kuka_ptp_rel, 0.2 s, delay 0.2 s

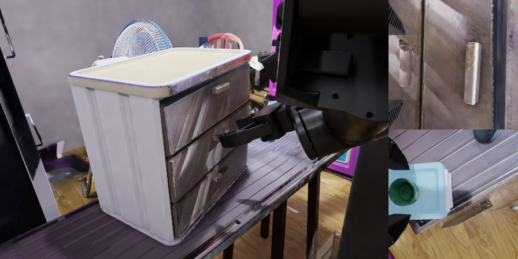R joints 67 -146 -46 -101 -94 55 7, 421 -216 110, 0 0 -100, 87 -50 0, 63. L joints 89 69 8 -147 34 -27 68, 235 327 192, 87 24 -42, 27 -96 1, 87. Camera -162 733 457, 72 -57 -40, -64 -77 -7

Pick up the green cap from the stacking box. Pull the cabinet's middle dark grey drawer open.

R: PTP_REL {A1 0.38, A2 -0.08, A3 0.03, A4 0.20, A5 0.12, A6 -0.22, A7 -0.09}
R: GRIP(62.3)
L: PTP_REL {A1 -0.56, A2 0.36, A3 0.26, A4 0.05, A5 0.84, A6 0.27, A7 -0.02}
